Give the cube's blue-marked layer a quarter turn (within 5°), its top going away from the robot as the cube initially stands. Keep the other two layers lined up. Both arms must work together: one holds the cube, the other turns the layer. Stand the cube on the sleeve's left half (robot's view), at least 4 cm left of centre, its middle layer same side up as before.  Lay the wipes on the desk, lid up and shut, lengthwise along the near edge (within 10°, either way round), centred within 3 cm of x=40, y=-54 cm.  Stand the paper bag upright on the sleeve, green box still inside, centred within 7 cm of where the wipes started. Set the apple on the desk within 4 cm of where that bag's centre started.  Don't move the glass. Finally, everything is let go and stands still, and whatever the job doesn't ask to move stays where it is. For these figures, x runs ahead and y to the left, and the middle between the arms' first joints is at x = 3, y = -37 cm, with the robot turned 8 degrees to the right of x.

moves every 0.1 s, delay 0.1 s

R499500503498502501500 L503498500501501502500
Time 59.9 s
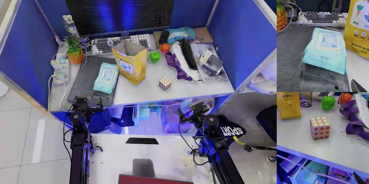C561 R562708345464529589592497539088 L434703356510522597599489493088

R498501506495504501500 L507495500501501505500
R497498511492508502500 L512492501502502509500
R496494515492510504500 L514488501503503512500
R496493520490513505500 L519482501505504517500
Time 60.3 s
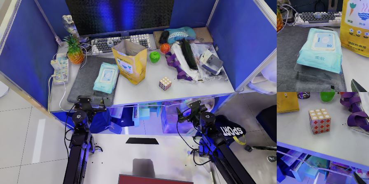C561 R560711347467538586594500535088 L438702356512522597599495489088

R495494522487516506500 L523477501507504520500
R494494523486517506500 L524475502507504522494
R494496522486517507500 L522474503508503522494
R495499521485516506500 L523474502508504521493
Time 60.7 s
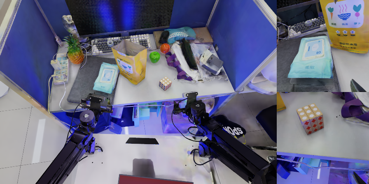C561 R558710354480553583598509517088 L449696356516519597596520480085

R495501520484516505500 L525474502508504521500
R494502519483516505495 L525475502508504521495
R494503518483516505495 L525476503508505521500
R495504517483516505500 L526481504508505520500
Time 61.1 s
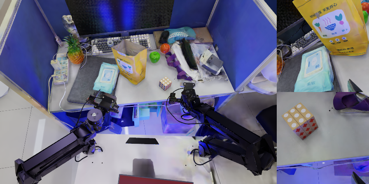C561 R556710363491568573599517496086 L459689356519515597585547476079

R495504517483516504500 L527486504507505520500
R495504517483516504500 L527492505508506520500
R495505517482516504500 L528495507508506520500
R494505516482516505500 L529500508509507520500
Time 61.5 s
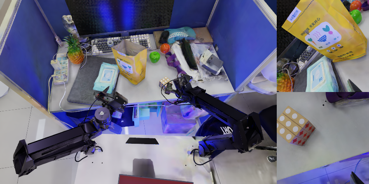C561 R553711371500581558595519474084 L469686357523512596567570475079

R494505515482515505500 L529504508509507519500
R494505515481515504500 L529504508509507518500
R494505515481515504500 L530506507509508519500
R494506514481516504500 L530506508509508519500
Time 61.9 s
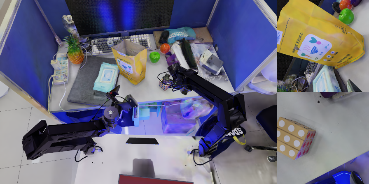C561 R550713379504592539587517453084 L480691360528511595543587477079

R494505513481516504500 L531504508509508518500
R494505513481516504500 L532504508509509518500
R494504512481515503500 L531506508509509519500
R494504511480515503500 L531507507509509519500
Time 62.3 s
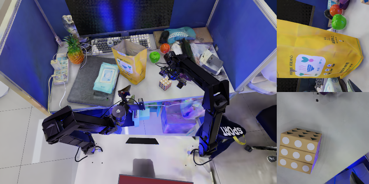C561 R547715387503598518575510435084 L491696362535510593518597483079

R494503511480515503500 L531507507509508519500
R498502502486510502500 L529506507508508518500
R502501494492505500500 L525505506507507515500
R502498493496502500500 L520505504506505512500
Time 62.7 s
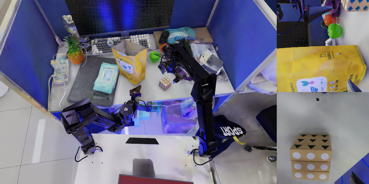C561 R545716393500600500565500424084 L502700365542510590493599492079

R500498496 L512502502504503507500
R500499496 L510500502503503506500
R501499496 L511500502503503505500
R501499496 L511502502503503506500
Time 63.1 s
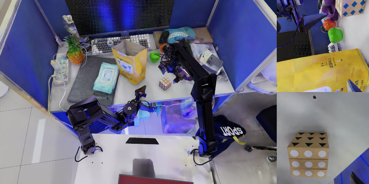C561 R545716392500600499564499423084 L506702366544511589482598497079

R501500496 L509502501502503505500
R501500496 L509500501502503504500
R501499496 L510502501502503505500
R501499496 L509503501502503505500
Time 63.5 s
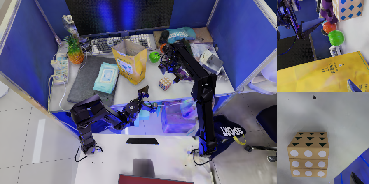C561 R545716392500600499564499423084 L509703367546511588476597500079

R501499496 L507502500502503504500
R501499496 L504500500
R501500496 L503499500
R501499496 L502498500
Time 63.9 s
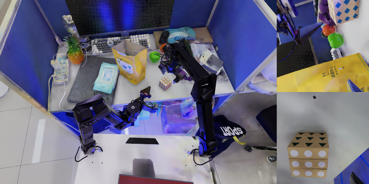C561 R545716392500600499564499423084 L511704367547512587471596502079

R501499496 L502497500
R501500496 L501497500
R501499496 L501497500
R501499496 L501497500
R501500496 L501497500
R501499496 L501497500
R501499496 L501497500
R501500496 L501497500
R501499496 L501498500
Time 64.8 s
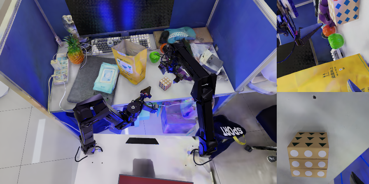C561 R545716392500600499564499423084 L511704367548512587471596503079

R501499496
R501499496
R501499496
R501499496
R501499496
R501500496
R501500496
R501499497
R501499497
R501499497
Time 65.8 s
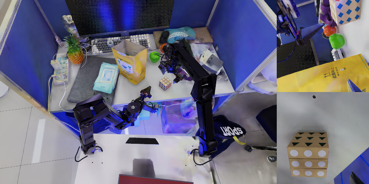C561 R545716392500600499564499423084 L512704367548511587471596503079

R501499498
R501499498
R500500498
R500506501499502500500
R499512505499503500500
R498521506500503500500
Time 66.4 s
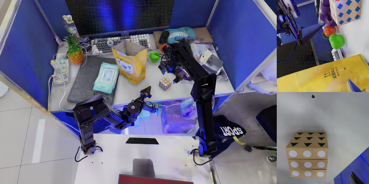C561 R545717392500600498563498423084 L512704367548511587472596503079

R498526505500503500500
R499525503
R500522501
R501516501
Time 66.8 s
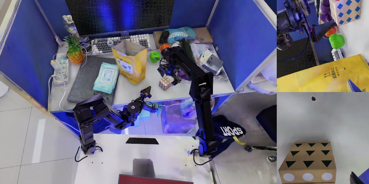C561 R545726394500600497561498421084 L512704367548511587472596503079

R500511501
R500508500
R501506499
R501503499500500500460
